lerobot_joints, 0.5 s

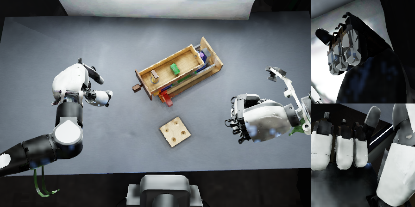R joints -19 -31 58 71 -78 141, 341 -205 210, 18 8 -98, 43 -90 1, 23, tips 38 97 69, 40 49 75, 25 72 4, 39 72 -9, 55 69 -26. L joints 26 -46 31 83 66 -72, 415 169 176, 42 -77 -48, 87 50 -2, 29, tips 30 -97 70, 31 -44 69, 17 -69 6, 32 -69 -7, 46 -70 -20. Camera 155 8 867, 29 2 -96, 0 -100 -2
{"right_j1.pos": -18.6, "right_j2.pos": -30.9, "right_j3.pos": 58.4, "right_j4.pos": 71.3, "right_j5.pos": -78.3, "right_j6.pos": 141.2, "right_grip.pos": 23, "right_thumb_x.pos": 38.2, "right_thumb_y.pos": 96.8, "right_thumb_z.pos": 68.9, "right_index_x.pos": 40.3, "right_index_y.pos": 48.7, "right_index_z.pos": 74.7, "right_middle_x.pos": 25.1, "right_middle_y.pos": 72.3, "right_middle_z.pos": 4.1, "right_ring_x.pos": 39.5, "right_ring_y.pos": 72.3, "right_ring_z.pos": -8.6, "right_little_x.pos": 54.5, "right_little_y.pos": 68.8, "right_little_z.pos": -25.5, "left_j1.pos": 25.8, "left_j2.pos": -45.8, "left_j3.pos": 31.2, "left_j4.pos": 83.4, "left_j5.pos": 66.5, "left_j6.pos": -72.5, "left_grip.pos": 29, "left_thumb_x.pos": 29.8, "left_thumb_y.pos": -96.8, "left_thumb_z.pos": 69.6, "left_index_x.pos": 31.1, "left_index_y.pos": -44.5, "left_index_z.pos": 69.5, "left_middle_x.pos": 17.5, "left_middle_y.pos": -68.8, "left_middle_z.pos": 5.9, "left_ring_x.pos": 31.6, "left_ring_y.pos": -69.0, "left_ring_z.pos": -7.4, "left_little_x.pos": 45.9, "left_little_y.pos": -69.7, "left_little_z.pos": -20.4}

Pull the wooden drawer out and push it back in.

{"done": true}
